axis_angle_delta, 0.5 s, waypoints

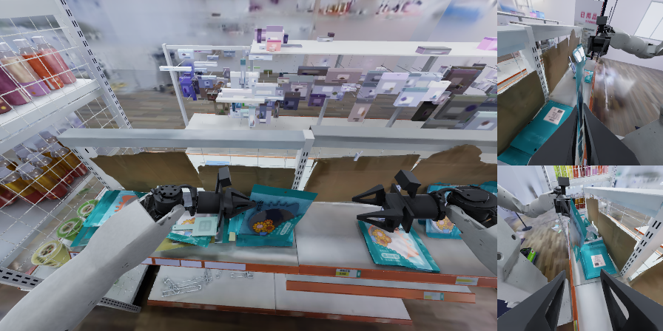R 401 -236 326, 18 93 -33, 97 -22 -11, 55. L 417 51 320, 14 -96 -25, -97 -17 14, 9. Base. Camera 155 59 723, 71 0 -70, 0 -100 0

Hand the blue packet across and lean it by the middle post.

right position: 0.8 1.6 1.8; rotation: -0.50 -0.33 0.80 9.2; gripper: 5.6
left position: 0.3 -4.8 1.9; rotation: 0.46 -0.40 -0.79 11.5; gripper: 0.0
base: 0.0 0.0 0.0
